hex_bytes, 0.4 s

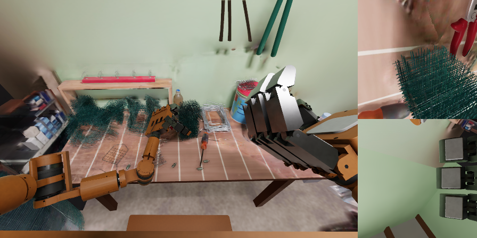R 185 163 261, -37 -41 83, 66 51 55, 38, tips -135 -54 130, -138 -98 128, -115 -126 128, -93 -151 115. L 23 553 515, 69 71 -16, -38 53 76, 115, tips -130 41 142, -208 171 110, -183 201 106, -153 224 96. Base. Head 0 43. Camera 627, 0 68 73, 100 0 0

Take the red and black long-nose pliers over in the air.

800800800800800800ABA8008008008008008008008008008008008008428548477F68037F90EE800800800800800800800800800800800800800800800800800
